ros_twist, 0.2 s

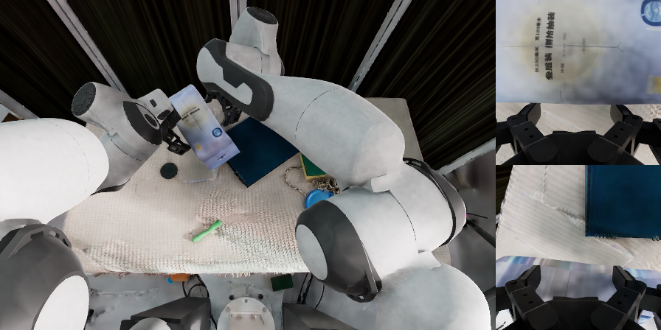R 645 126 156, -16 37 -91, -79 -60 -11, 85. L 569 228 132, 25 -32 -91, -79 -61 0, 85. Camera 195 5 869, 37 2 -93, 6 -100 0

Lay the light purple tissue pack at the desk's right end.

right_twist: {linear: {x: -0.083, y: -0.243, z: 0.010}, angular: {x: 0.01, y: 0.00, z: -0.32}}
right_gripper: {position: 0.085}
left_twist: {linear: {x: -0.058, y: -0.229, z: 0.012}, angular: {x: 0.00, y: 0.00, z: -0.33}}
left_gripper: {position: 0.085}
